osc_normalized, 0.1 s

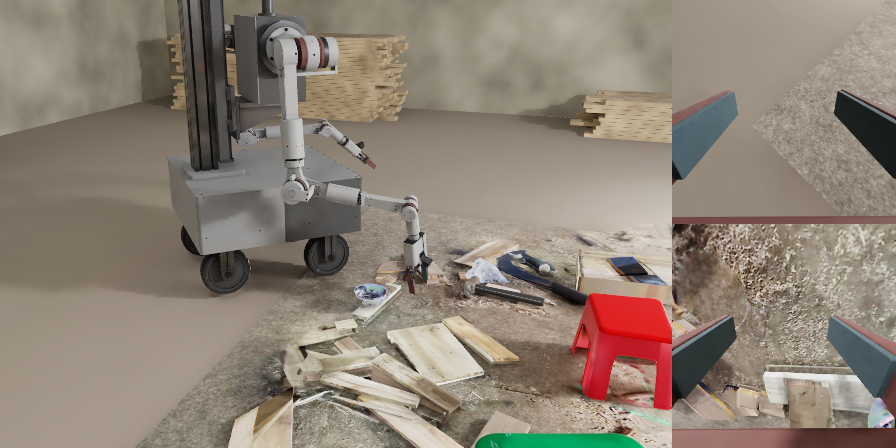R 390 -494 64, 20 8 -98, -84 -49 -21, 77. L 645 395 238, 75 1 -66, 0 -100 -2, 78. Base. Camera -603 -2115 972, 37 86 -34, 92 -39 0

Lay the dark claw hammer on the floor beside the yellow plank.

[0.205, 0.005, -0.037, -0.039, 0.021, 0.022, -1.00, 0.000, 0.000, 0.000, 0.000, 0.000, 0.000, -1.00, 0.000, 0.000, 0.000]
